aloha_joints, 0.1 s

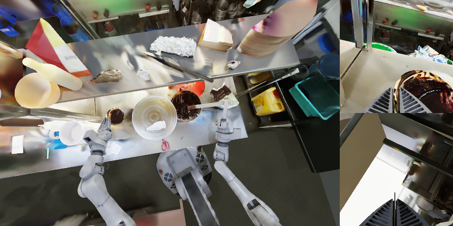R joints -80 -7 -5 -97 79 50 20, 449 -458 226, 82 -52 23, -8 -51 -85, 2. L joints 28 21 1 -81 -20 50 -17, 757 257 144, 78 -27 -56, -21 -96 18, 8. Camera 483 -86 920, 12 -6 -99, -50 -87 -1
[0.485, 0.365, 0.025, -1.413, -0.357, 0.865, -0.298, 0.06, -1.391, -0.128, -0.087, -1.688, 1.374, 0.870, 0.348, 0.02]

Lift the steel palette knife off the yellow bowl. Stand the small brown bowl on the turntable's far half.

[0.463, 0.398, 0.026, -1.474, -0.371, 0.929, -0.329, 0.02, -1.495, -0.203, -0.045, -1.825, 1.402, 0.779, 0.295, 0.00]
